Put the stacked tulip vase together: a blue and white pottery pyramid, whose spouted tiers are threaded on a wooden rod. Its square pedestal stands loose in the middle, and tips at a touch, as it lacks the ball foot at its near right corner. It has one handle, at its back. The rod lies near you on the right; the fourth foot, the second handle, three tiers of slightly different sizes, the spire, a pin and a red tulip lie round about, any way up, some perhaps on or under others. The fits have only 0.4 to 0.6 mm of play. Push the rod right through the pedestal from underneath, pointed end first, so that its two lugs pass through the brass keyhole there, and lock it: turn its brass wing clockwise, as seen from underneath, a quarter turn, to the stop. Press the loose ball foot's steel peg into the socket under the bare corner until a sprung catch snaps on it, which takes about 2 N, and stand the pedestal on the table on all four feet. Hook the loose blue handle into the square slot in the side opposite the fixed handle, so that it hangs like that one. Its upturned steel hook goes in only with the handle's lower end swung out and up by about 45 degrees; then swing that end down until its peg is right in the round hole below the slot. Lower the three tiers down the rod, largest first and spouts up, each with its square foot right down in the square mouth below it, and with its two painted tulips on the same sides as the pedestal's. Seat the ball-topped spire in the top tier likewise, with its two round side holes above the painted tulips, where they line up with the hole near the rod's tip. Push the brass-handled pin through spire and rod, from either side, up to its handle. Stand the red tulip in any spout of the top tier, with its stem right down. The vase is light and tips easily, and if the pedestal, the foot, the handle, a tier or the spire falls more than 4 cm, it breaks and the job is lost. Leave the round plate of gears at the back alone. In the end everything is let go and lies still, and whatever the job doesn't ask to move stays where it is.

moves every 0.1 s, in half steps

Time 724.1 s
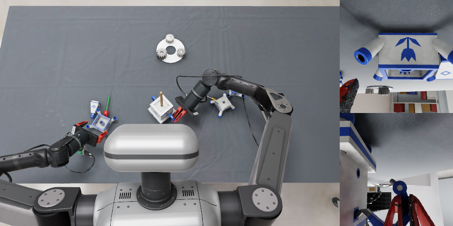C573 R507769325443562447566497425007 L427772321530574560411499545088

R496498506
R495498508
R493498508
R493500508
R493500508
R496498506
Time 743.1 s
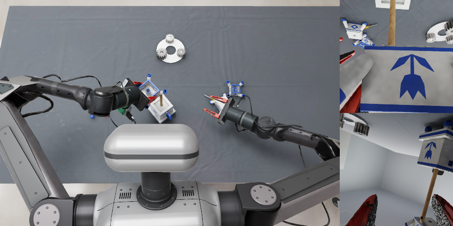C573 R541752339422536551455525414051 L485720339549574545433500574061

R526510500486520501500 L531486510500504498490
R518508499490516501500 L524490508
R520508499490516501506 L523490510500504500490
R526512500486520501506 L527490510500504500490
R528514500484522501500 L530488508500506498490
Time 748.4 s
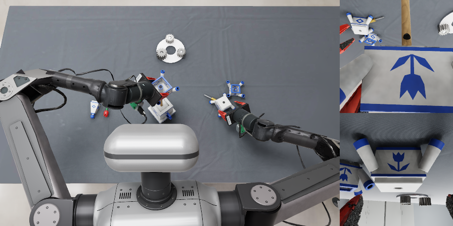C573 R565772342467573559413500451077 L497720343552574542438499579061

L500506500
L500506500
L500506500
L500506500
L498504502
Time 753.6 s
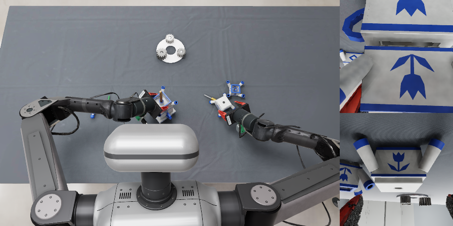C573 R565772342467573559413500451077 L497756343553574542438500579061

L504504500
L502506498
L502504498
L502504498
L502504500
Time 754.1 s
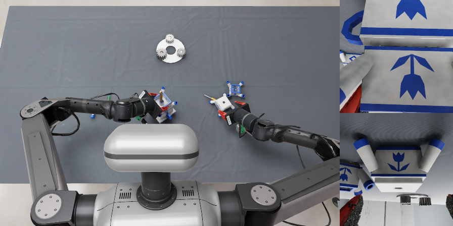C573 R565772342467573559413500451077 L497757343553574542438500579061

L502506498
L502504498
L502504498
L502506498
L500506498
L502504498
L500504498
L500504498
L500504498
L500504498
L500506500496502502490
L500508500
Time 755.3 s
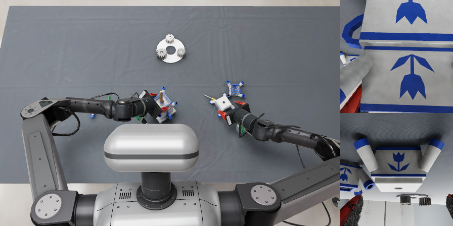C573 R565772342467573559413500451077 L497758343553574540439501579061

L502502504498502500490
hold
hold
hold
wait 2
R497510508
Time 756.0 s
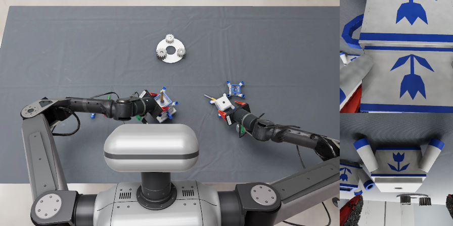C573 R565772343467573559413500451078 L497758343554574540440501580061

R495520514500500502500
R491526515
R492518507
R490518507
R489520513
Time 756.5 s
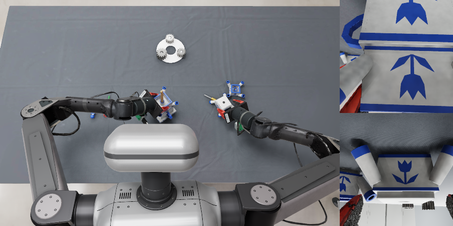C573 R564776346467573559412500452077 L497758343554574540440501580061

R489520513
R485520511
R487520511
R487518509 L500500500500500500514
R490514507 L500500500500500500509
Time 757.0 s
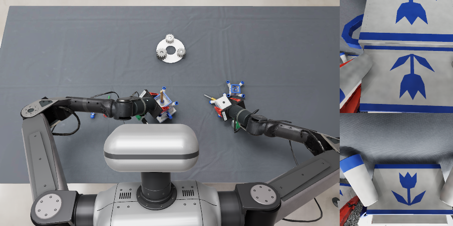C573 R563781350467573559412500452077 L497758344554575540440501580066

R492508503500500502460 L500500500500500500506
R494504500500500502460 L500498496
R496502498500500502460 L500498496
R498502498500500500460
R498502498500500500460
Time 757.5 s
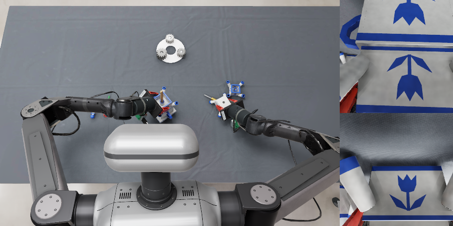C573 R562781350467573560412500452055 L497758344554575540440501580069

R498502498500500500460
R500498498 L496496498500500500506
R502494498 L492494495498498500506
R502482500 L485482489
R504468502 L477474486
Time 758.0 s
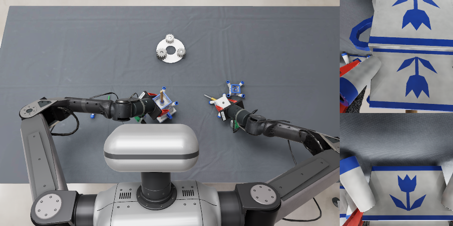C573 R561781349467574559412499452055 L496757341554575538440503580074

R504456502 L469460484
R510450507 L463452484
R509464509 L474468492
R509478509 L486488501
R508488505 L496498500
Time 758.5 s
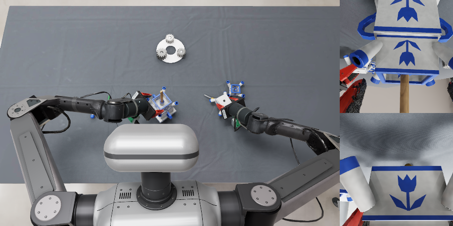C573 R561775350467573559412499452055 L491750339554575539439502579074

R506490504
R506490504
R506490504
R506494502
R504496502
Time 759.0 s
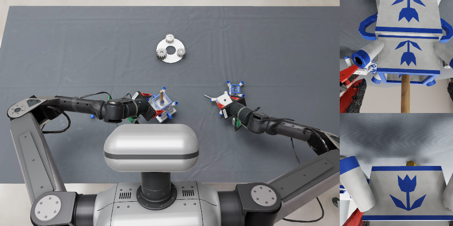C573 R562774350467573560412500452055 L491750338553575539439502579074

hold
hold
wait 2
R500498494507492492490 L490490501498490494500
R501494488513484485490 L482482501495482488500
R501496486513484485490 L480482503495482486500
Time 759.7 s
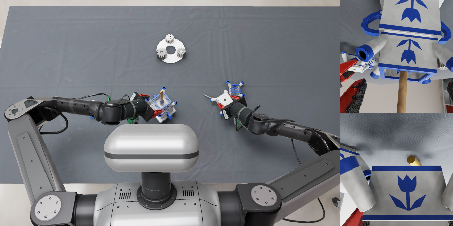C573 R562772350467571562416508446055 L489749338554574541433509574074

R503498484511486483490 L478480505495478486500
R503496484513484479490 L476480502493476484500
R501496486511486485490 L480484503495482488500
R501496484511484483490 L476488502493480486500
R503494482516480477490 L474486500489474481500
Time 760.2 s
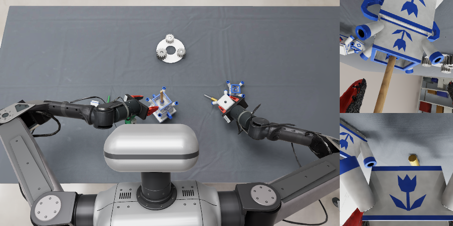C573 R562770347470569566428529437055 L484745338555569547422525557074

R503498486509488487490 L480492499493484488500
R503500486509488485490 L480494501493484488500
R503498484516482475490 L478492501487476481500
R501496480518480473490 L472492500485472479496
R501498478516480475490 L470494500485472479500
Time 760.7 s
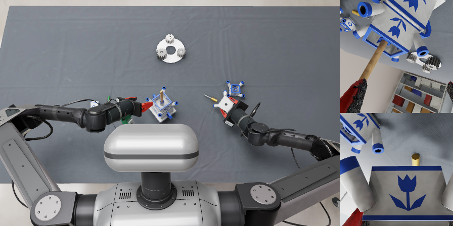C573 R562768344472566570447551432055 L478742339556565551417543535073

R501500478516480473490 L470498498487472479500
R503500478516480473490 L470500498485472479500
R502502476516480473490 L470504498483472479500
R504502476516482471490 L470502500485472479500
R502504476514482471490 L470504498485474479500
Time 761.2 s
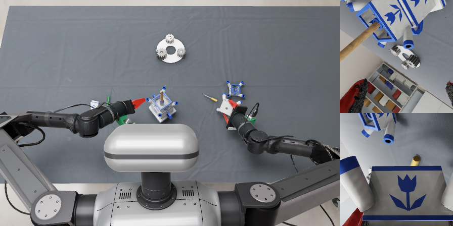C573 R563766339476561576476572435055 L471742338554562557422562506071

R499504478514482473490 L472506498485474479500
R501504478516482473490 L470508500485472479495
R502506476516482471490 L472508498483474479495
R500508474514484471490 L472510496483474479500
R496506474514484471490 L472508498485472479500
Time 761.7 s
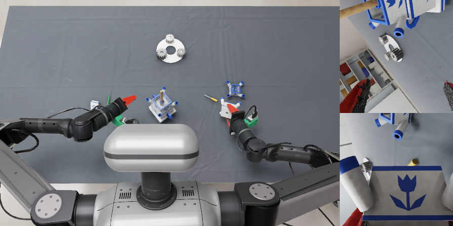C573 R563766335479555581508583445055 L464743338552560561439576478067

R494506476514484471490 L472512498485474479500
R496506476514484471490 L470512498485474479500
R496506476514484471490 L470514498483472477500
R494508474514484471490 L470512498485474477500
R494508474512486471490 L472512498485474477500
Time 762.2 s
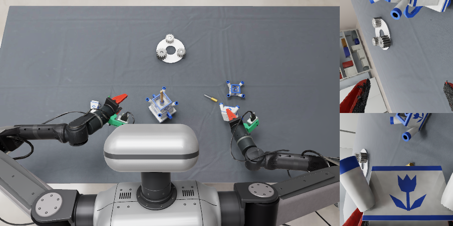C573 R564766330483549585539583460055 L457746339548558566465581454067

R492508473512486471490 L470514498485472477500
R490506475514486473490 L472514498487474479495
R492508475512488473490 L472514498487476481495
R493510480507492482490 L480510499491484487500
R493508482507494482490 L480510499491484485500
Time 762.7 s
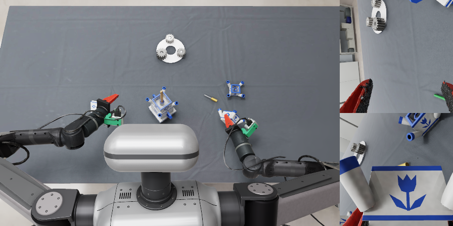C573 R564766326485544589562574474055 L451748338544557569491579440063

R497510482510492475490 L478512501489478479500
R493510484507494484490 L480512501493484488500
R493510482507494482490 L480512499493484488500
R497510482512492473490 L476512500489478481500
R495510484507494482490 L480512499493486488500
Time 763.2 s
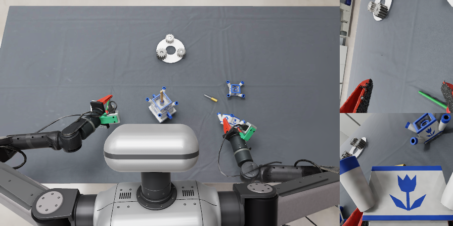C573 R564767323488538592578561485055 L447750338541556571514574434063

R495512482505496484490 L478512501493484488500
R497510482510494475490 L474516502489476481500
R495512484507496482490 L478514503493484488500
R493514484505496484490 L476516500493484488495
R495512482510496477490 L472518502491478481495
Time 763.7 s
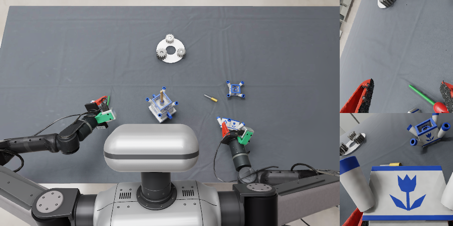C573 R564768320491533594589545492055 L442752338538556574536564433060

R495512484507498482490 L478516501493484488500
R493516484505498482490 L478516501493484488500
R495514484508496476490 L476518500491478481500
R495514484505496482490 L476518500493484488500
R495514484505498484490 L476520500493484488500
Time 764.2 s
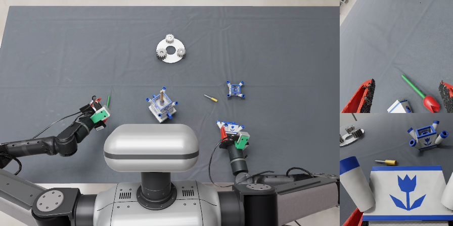C573 R564770317494529596596528497055 L438755338534556575555553436059

R497514484507498478490 L474520502493480484500
R495514484507498482490 L478520501493482488500
R493516484505500486490 L478522501493484488500
R495518484505500482490 L476524500493482484500
R493518486505498484490 L474524500493482486500
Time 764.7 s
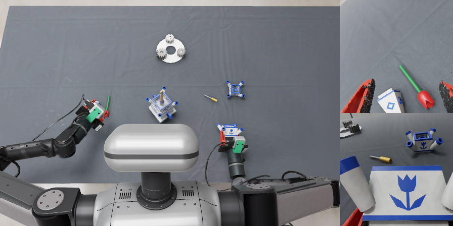C573 R565773315497524597599511500055 L433760338530556577573539443059

R493518488505498488490 L476524498493482488495
R497520488505500488490 L478526501493482486495
R497522488505500488490 L476528500493482486500
R495514490502500494490 L482520501496490494500
R492514493 L486520499497490492500
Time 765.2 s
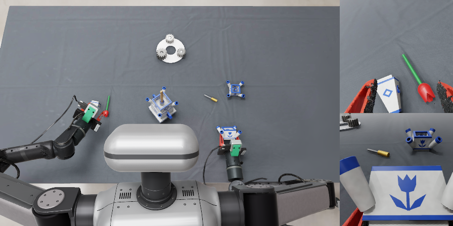C573 R565776313499521598600502501055 L428764338526557578584526453054

R492518493 L484524499493484486500
R494522494502500498490 L482530499493484486500
R492516493 L488522501497490492500
R492512495 L490520499496492494500
R494508496 L488520501497490492500
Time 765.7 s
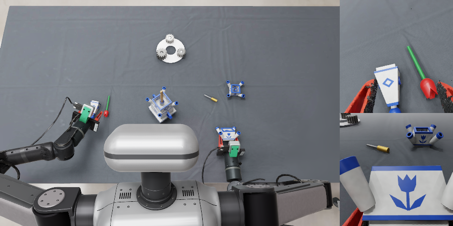C573 R564779313500520598600500500055 L425769338523557579591515462054

R494508496 L488522499496490494500
R494508496 L490522499496492494500
R494508496 L492518499496492494500
R494508496 L490518501496492494500
R494506496 L496512502
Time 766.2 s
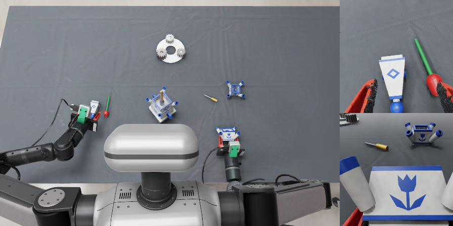C573 R565780313500520598600500500055 L422772338520559578595508470054

R494506496 L496512500500498498500
R494504494 L498512500500496496500
R494504494 L496516500498496496500
R494504496 L498514500498496498500
R494504496 L496512500498496498500
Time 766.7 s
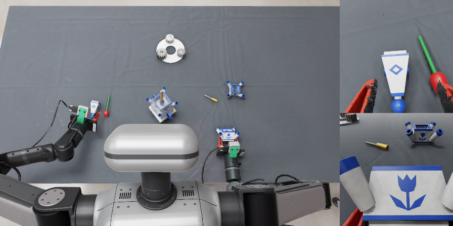C573 R565781313500520598600500500055 L421775338519559579596505473054

R494504496 L498510500498496496500
R496504498 L496510502
L496510502498498498500
L498510500
L498510500500498498500
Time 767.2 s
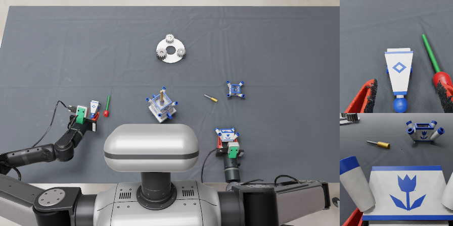C573 R564781312500520598600501500055 L420776338518559579597502476054

R500502500 L498510500
L500510500498498500500
L500508502
L500508502498498498500
R500502500 L496510502
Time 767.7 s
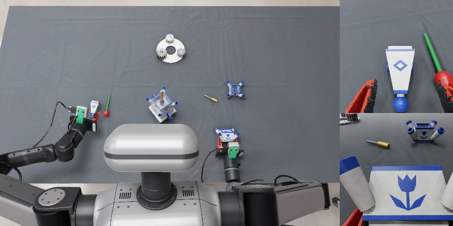C573 R564782312500520598600501500055 L420777338518559579597501478054

L496510500498498498500
L498510500498498498500
L498510500498498498500
L498508500
L500506498
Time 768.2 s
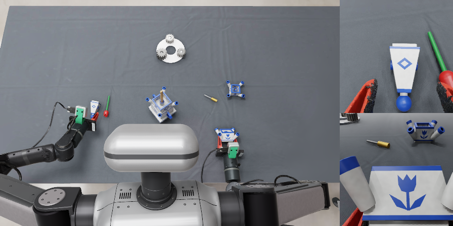C573 R564782312500520598600501500055 L419778338517559579598499479054

L502506498
L502506500
L500504500
L500504500
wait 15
R500502500500498500514
hold
hold
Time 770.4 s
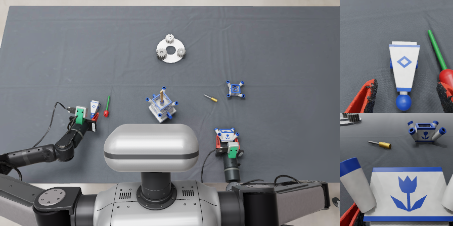C573 R564782312499519598600501501066 L419778338517560578598499479054

R504502500498500498492
R502502500498500498490
R502500500500500500494
hold
hold
hold
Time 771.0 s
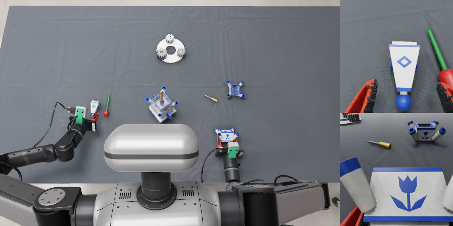C573 R564782312499519598600501501058 L419778338517560578598499479054

R502498498500500498513
R506496496500502498513
R505494484500502500508
R502494472
R502494472
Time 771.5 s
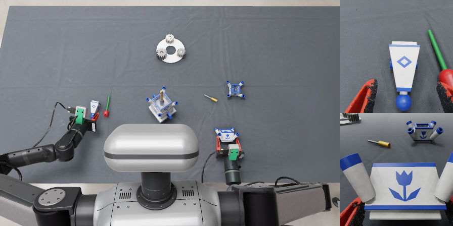C573 R564781310499520598600501501070 L419778338517560578598499479054

R502494472498498498500
R504492470498494494500
R504490468498492494500
R509486479499484490500
R515484491499476484500
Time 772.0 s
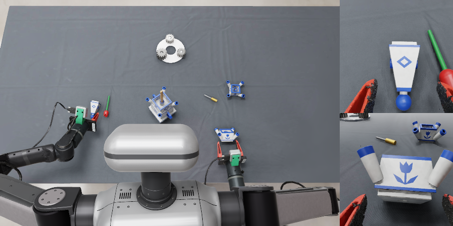C573 R564779304491521597599495510070 L419778338517560578598499479054

R524482502501472478500
R528482506502470474500
R525480510500468474500
R525478512502468474500
R525478514504470474500
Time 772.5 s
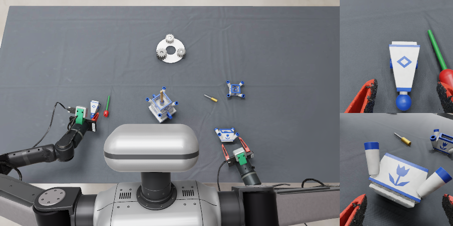C573 R568776304469527591590477538070 L419778338517560578598499479054

R521482513502470474500
R519482513502470474500
R519480515504470474500
R519482515504468474500
R519482517504468474500
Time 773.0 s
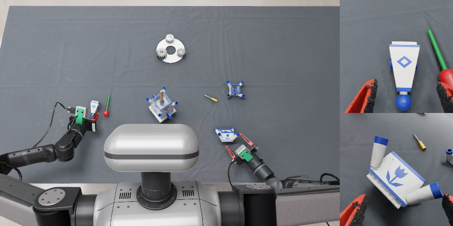C573 R570774305450536579568461562070 L419778338517560578598499479054

R517482517506470474500
R515484519506470474500
R513486519504470474500
R513484521506470476500
R513484521506470476500
